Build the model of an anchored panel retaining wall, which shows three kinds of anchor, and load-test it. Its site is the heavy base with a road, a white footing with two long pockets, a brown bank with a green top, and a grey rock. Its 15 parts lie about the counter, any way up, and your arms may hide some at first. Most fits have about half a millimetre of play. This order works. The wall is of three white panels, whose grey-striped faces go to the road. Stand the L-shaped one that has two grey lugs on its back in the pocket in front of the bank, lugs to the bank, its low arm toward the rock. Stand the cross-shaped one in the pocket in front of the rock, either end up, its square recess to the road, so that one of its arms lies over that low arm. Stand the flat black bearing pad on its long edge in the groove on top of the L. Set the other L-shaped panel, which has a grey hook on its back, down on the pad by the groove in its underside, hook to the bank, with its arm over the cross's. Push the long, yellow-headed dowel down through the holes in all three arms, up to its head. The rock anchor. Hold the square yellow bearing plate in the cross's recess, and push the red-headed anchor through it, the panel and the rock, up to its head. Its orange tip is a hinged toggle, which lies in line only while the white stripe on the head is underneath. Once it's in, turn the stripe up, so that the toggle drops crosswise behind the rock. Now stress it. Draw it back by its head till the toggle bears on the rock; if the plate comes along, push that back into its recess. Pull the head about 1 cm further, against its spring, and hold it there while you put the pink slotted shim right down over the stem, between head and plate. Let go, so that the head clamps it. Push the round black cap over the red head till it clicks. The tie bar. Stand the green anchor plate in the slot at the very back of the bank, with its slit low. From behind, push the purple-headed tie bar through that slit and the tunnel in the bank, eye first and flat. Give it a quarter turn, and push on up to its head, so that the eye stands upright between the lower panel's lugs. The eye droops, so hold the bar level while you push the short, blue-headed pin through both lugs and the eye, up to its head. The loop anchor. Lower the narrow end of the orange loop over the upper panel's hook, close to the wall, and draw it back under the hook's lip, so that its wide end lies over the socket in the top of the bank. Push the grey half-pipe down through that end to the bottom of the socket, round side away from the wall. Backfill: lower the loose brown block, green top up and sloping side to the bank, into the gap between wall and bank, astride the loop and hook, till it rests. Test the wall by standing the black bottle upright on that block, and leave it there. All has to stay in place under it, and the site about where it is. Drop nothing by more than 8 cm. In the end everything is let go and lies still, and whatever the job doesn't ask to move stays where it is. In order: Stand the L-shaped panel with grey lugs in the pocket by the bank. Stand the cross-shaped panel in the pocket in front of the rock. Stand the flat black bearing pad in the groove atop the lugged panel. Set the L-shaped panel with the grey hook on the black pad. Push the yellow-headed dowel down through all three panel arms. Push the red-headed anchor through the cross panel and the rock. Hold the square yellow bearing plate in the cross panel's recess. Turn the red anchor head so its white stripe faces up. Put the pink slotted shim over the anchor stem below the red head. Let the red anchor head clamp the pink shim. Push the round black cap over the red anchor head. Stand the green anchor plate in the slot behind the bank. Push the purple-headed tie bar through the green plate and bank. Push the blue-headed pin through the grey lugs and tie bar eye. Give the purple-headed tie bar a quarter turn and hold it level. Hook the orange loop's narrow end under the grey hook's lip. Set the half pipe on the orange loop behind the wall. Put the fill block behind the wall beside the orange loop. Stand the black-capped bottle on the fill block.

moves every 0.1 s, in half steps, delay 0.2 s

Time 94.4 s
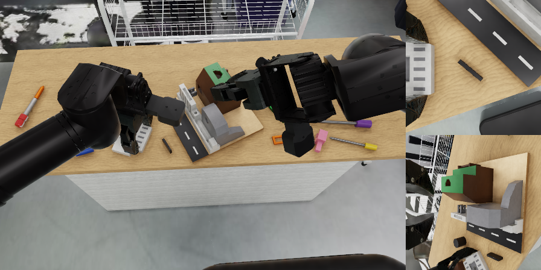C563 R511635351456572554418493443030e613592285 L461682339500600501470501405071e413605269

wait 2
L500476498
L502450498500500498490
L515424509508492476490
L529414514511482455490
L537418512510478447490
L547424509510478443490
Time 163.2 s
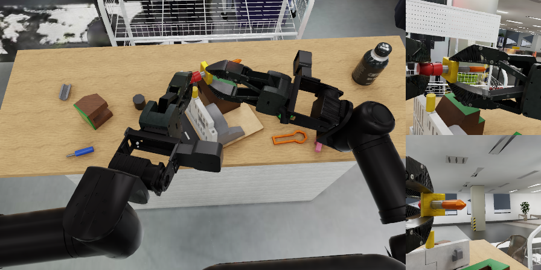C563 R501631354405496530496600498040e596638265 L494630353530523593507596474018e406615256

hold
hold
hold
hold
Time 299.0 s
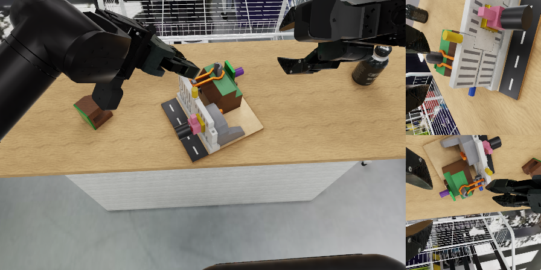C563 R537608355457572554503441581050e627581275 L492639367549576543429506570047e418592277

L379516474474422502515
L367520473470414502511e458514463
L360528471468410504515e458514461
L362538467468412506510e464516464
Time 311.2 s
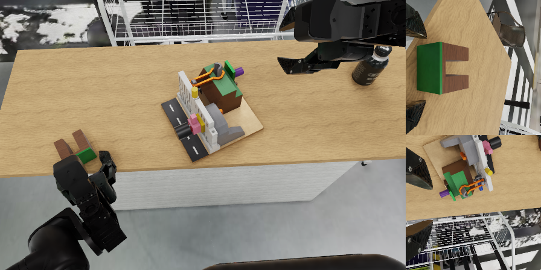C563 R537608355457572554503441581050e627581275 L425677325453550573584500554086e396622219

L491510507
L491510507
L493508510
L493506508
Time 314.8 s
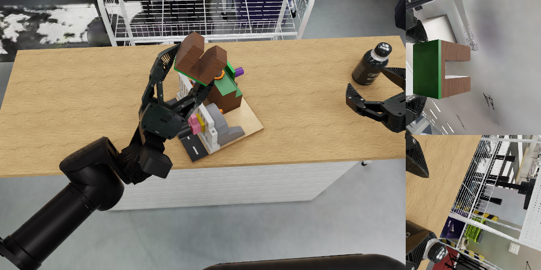C563 R599651371477533592592476532082e645600237 L502607350555440558579560487070e417633249

R566554530503524522500 L563500492541524543490
R558548532503524520500 L559508492541522543490
R542532537503520518500 L548516495541522545490
R530520538503518516500 L542520497541522545490
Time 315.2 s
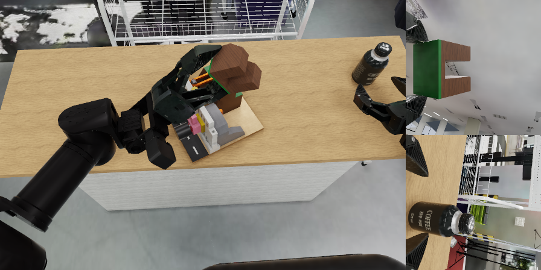C563 R613663376488528595599492515084e640612237 L517607346581448527555584496070e424626264

R517504523501510508500 L532522504541518545490
R507498509 L528526506541518547490
R506496502e496508498 L519532511543518549490
R504498502e496508496 L513532515543516549490
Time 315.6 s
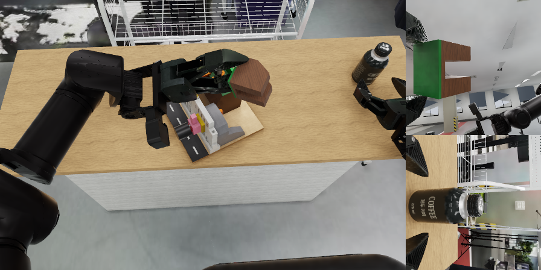C563 R617667382495526596600501505084e636619240 L526613344597475500524595518070e433610279

L505534522543514549490
L498538526543512549490
L490530531543510549490
L482524535543512549490
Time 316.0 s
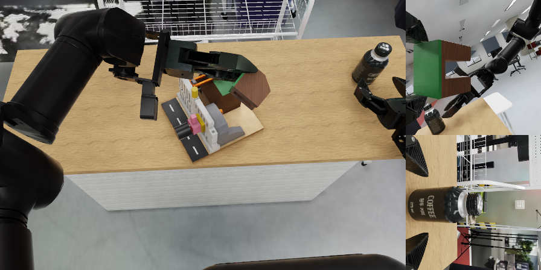C563 R617667382495526596600501505084e635620240 L528621347598514486494588547070e440593286

L477512541543510549490
L469510546543506551490
L459512549543506551490
L459516547543506551490
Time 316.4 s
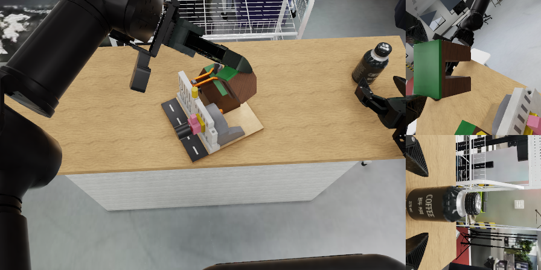C563 R618666382495526596600500505084e635620240 L523626355585552491470562572070e444581288

L451526547543504549490
L447532543541502547490
L450540533533500540490
L457542519526502534490
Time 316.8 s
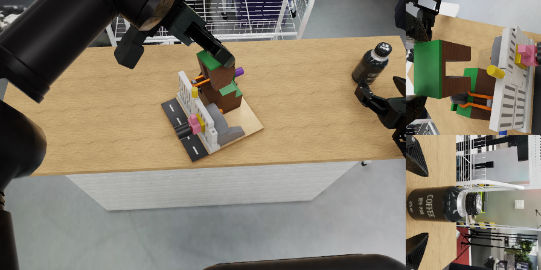C563 R618666382495526596600500505084e635620240 L513631366560579511455522587069e444573288

L475526508513502519490
L494508500504500504490
hold
hold
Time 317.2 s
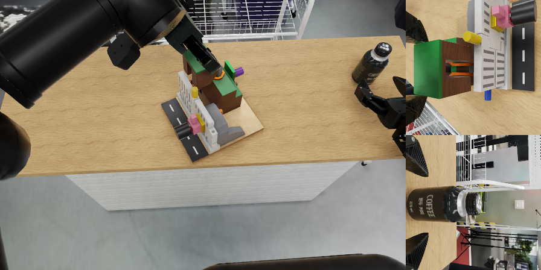C563 R618666382495526596600500505084e635620240 L506637370544587523454500589069e440572287

hold
hold
L500508500
L500514500
L500512500
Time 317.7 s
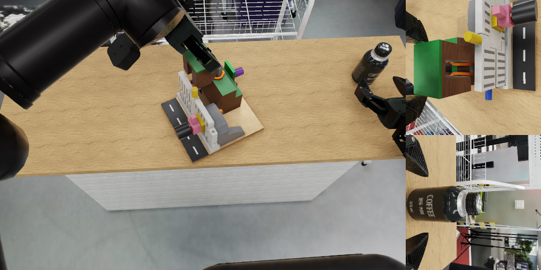C563 R618666382495526596600500505084e635620240 L506637370544586524453500588069e440572286

L500512500
L498514500
L498514498
L498514500
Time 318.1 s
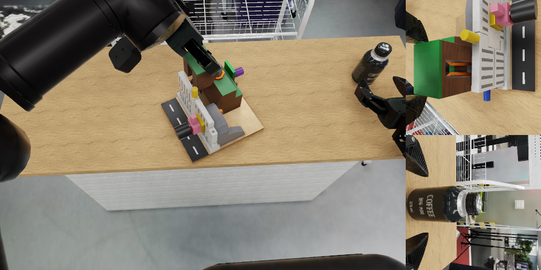C563 R618666382495526596600500505084e635620240 L506639370545586524453500588069e439573287

L500514500
L498514500
L498510500
L498508500
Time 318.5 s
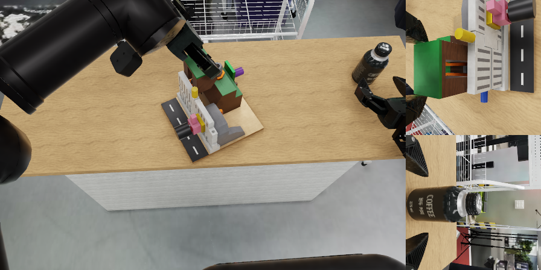C563 R618666382495526596600500505084e635620240 L506642370545586524453500588069e439575287

L498508500
L498512500
L498516500
L498516500
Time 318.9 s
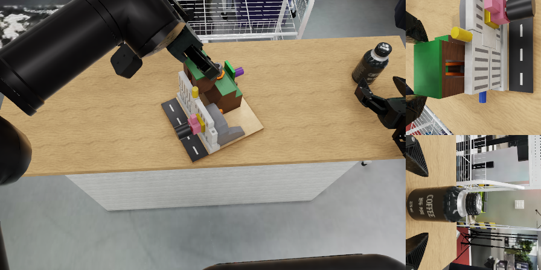C563 R618666382495526596600500505084e635620240 L506643370545586524453500588069e439575287

L498516500
L496516500
L496516500
L496516500
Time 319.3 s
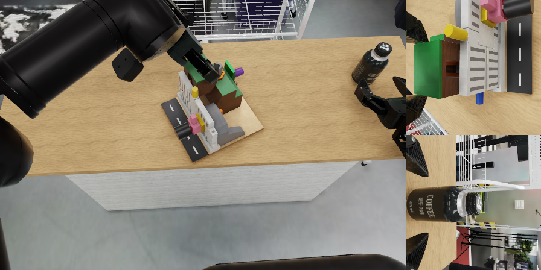C563 R618666382495526596600500505084e635620240 L506646370545586524453500588069e439577287

L498516498
L498514500
L498514500
L496516500
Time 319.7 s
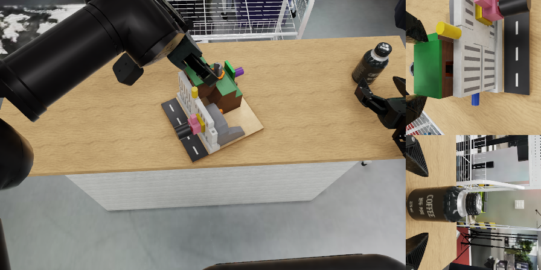C563 R618666382495526596600500505084e635620240 L505649370545586524453500588069e438578287

L496516500
L496512500
L498510500
L498510500
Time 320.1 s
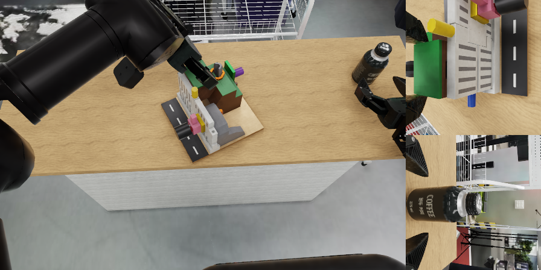C563 R618666382495526596600500505084e635620240 L505651370545586523453500588069e438580287

L498508500
L498506500
L498504500
L498504500
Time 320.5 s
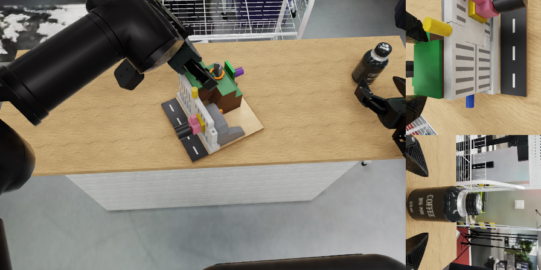C563 R618666382495526596600500505084e635621240 L505652370545586524453500588069e438580287

L498504500
L498504500
L498504500
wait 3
R499504518 L498502498498500502517
R497510538 L498502498498500502517
R499508546 L496496498500500500515
R501506542 L496484500500500500507
R502502526 L500486500
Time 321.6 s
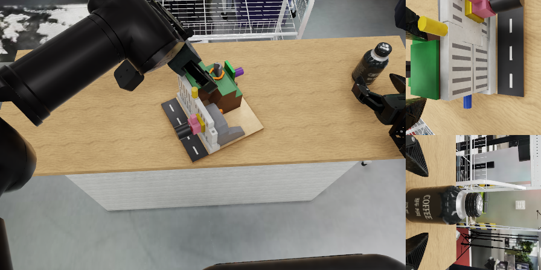C563 R617668387495526596600501505084e632623243 L504654369544587523453500588081e438580287

R501502514 L498478498
R501502510 L490474495
R497502508 L490470495
R499500508 L494474496
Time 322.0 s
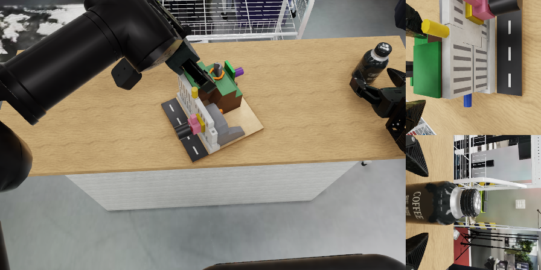C563 R617669391495526596600501505084e629625247 L503651369543587523453500588085e437579286

R498500506 L496478496
R500498506 L496480498
R500500506 L498480498
R500500506 L498478496
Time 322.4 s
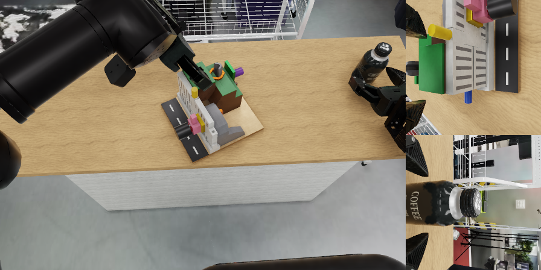C563 R617669393495526596600501505084e628625249 L501648368543587523453500588085e435577285

R498500506 L498480498
R498498504502500500460 L500486500
R498498502502500500460 L502492500
R498498500500500500460 L502492500
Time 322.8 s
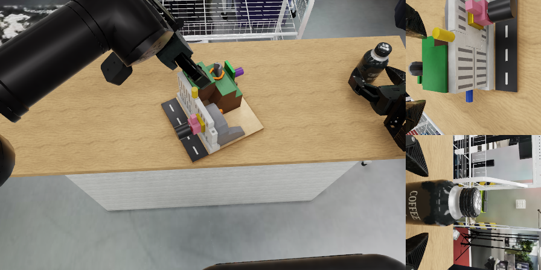C563 R617670394495526596600501505082e627626249 L500646368543587523453500588085e434576285

R500500500500500500460 L502492500
R500500500500500500460 L502492500
R500500500500500500460 L502494500
hold
